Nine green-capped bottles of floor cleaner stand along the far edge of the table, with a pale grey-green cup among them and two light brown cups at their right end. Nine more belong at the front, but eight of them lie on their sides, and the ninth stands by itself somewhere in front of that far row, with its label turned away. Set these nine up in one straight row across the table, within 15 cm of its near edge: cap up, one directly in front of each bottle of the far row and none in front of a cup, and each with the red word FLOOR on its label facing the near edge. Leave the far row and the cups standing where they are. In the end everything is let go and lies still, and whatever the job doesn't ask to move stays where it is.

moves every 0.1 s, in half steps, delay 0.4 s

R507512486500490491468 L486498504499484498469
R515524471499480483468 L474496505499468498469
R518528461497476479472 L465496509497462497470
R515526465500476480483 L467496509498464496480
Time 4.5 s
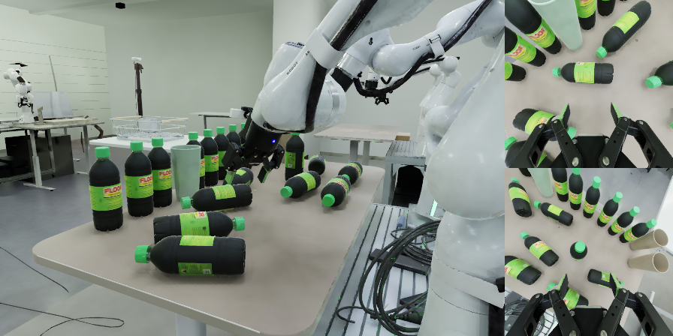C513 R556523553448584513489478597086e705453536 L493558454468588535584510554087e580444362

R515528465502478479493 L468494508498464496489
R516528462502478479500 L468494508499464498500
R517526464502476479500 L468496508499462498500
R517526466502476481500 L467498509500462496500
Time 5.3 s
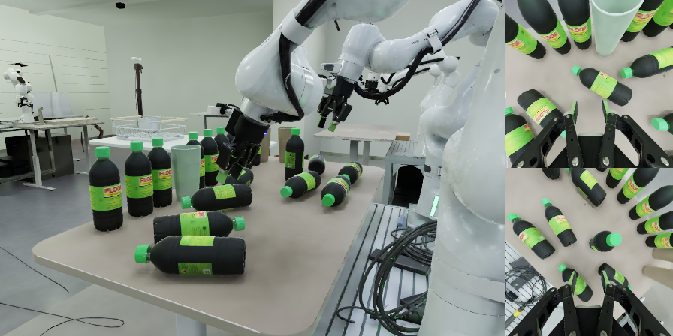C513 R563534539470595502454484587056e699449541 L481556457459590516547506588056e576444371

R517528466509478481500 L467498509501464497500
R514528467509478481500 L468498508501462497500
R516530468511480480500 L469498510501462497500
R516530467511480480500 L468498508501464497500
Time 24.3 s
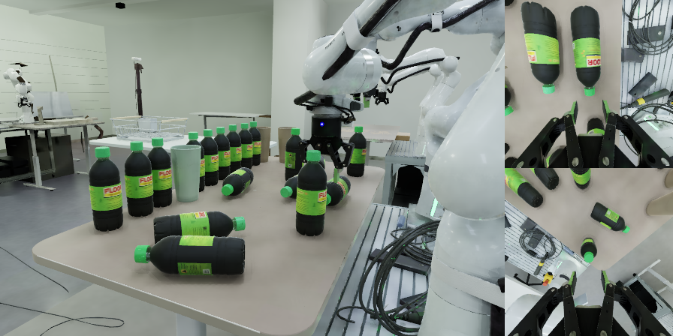C513 R602516571502600502473499596055e714457537 L547560467505600507587499451057e590444364

hold
L502532504
L502562505
L500568504
L497554503
L499544503
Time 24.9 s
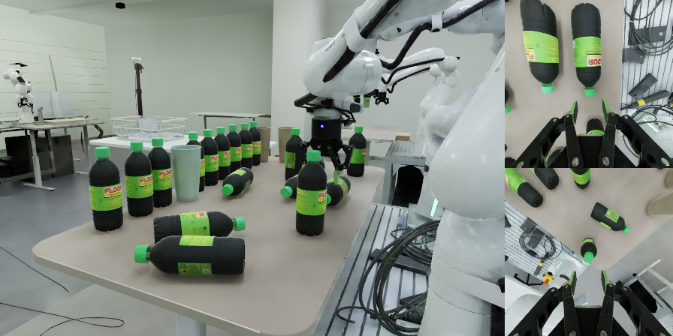C513 R602516571502600502473499596055e714457537 L547562467505600507587499451057e588444366

L503534503501500502460
L499518503500500500460
L497500499500500500460
L499498498500500500460
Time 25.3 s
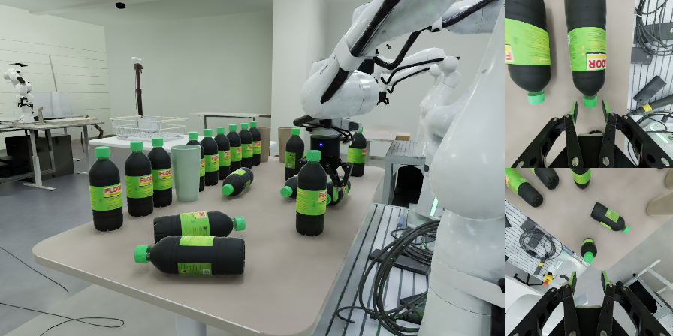C513 R602516571502600502473499596055e714457537 L548575468505600507587499451056e583444371

L499500498500500500464
L499500498500500500469
L502468504500502500469
L502436510500502500469
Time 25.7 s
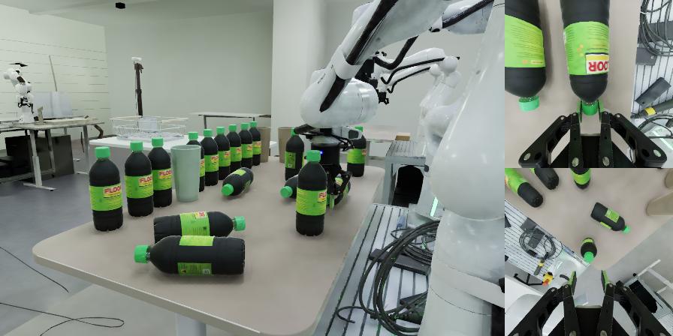C513 R602516571502600502473499596055e714457537 L548577468505600507587499451032e581444373

L491406528500516500490
L480404542500532500490
L477416556499538498490
L486418561497538499490
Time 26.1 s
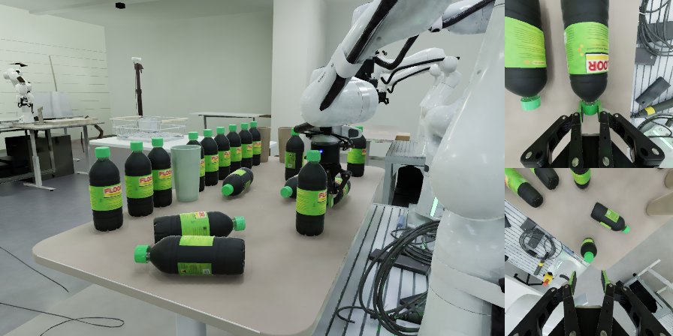C513 R602516571502600502473499596055e714457537 L548572469505600507587499451032e582444372

L508422562498538501490
L519424562500538500490
L534436555499538498490
L543442551499538498490
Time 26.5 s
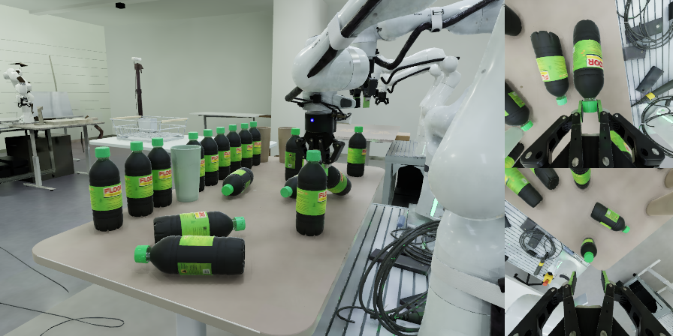C513 R602516571502600502473499596055e714457537 L545554479506600506571500430032e582444371

L533428533498538501490
L519410518500538500490
L501436502500522500490
L499476498
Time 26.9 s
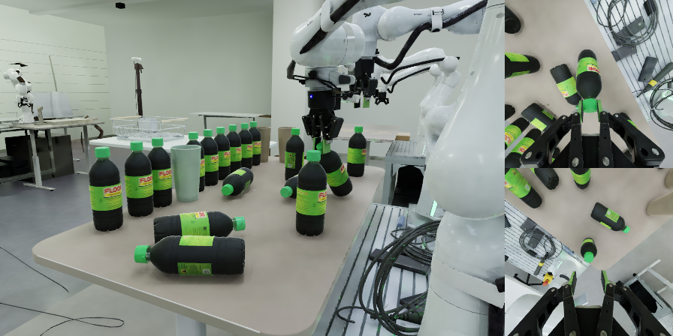C513 R602516571502600502473499596055e714457537 L551541491508600504548499413032e579445375

L502506499
hold
L500490504
L500494500
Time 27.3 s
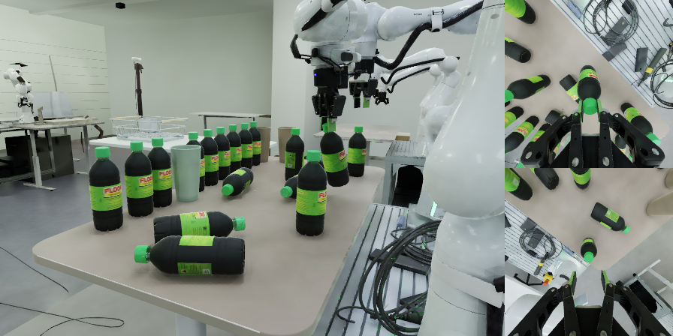C513 R602516571502600502473499596055e714457537 L553530493509600502533499406032e578445376

L500496500
hold
hold
hold
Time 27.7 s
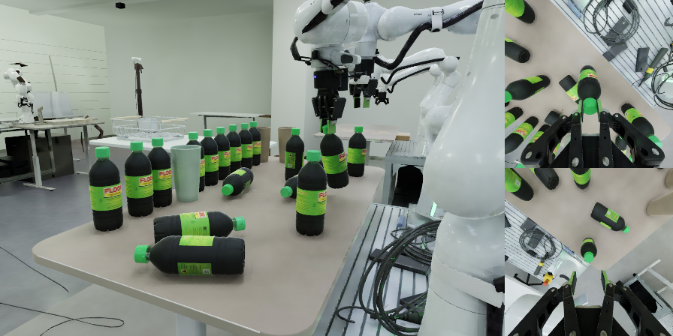C513 R602516571502600502473499596055e714457537 L553530493509600503533500406032e578445376

hold
hold
L508504490494500511490
L520510480488498523490
